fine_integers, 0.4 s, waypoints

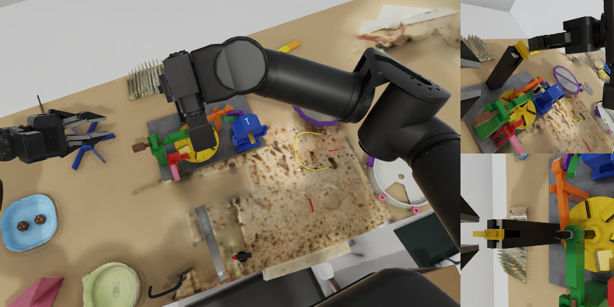R 582 -11 226, 60 -2 -80, 4 100 1, 25. L 541 182 230, 13 -84 -52, -78 24 -58, 25. Camera 167 39 822, 33 -14 -93, -38 -92 0
58243,-1100,22619,522,24953,-97,2501,54105,18204,23045,11643,-22021,13169,2474

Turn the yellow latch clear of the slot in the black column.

60174,-1214,19945,489,24954,-149,2614,54109,18208,23049,11649,-22022,13163,2524
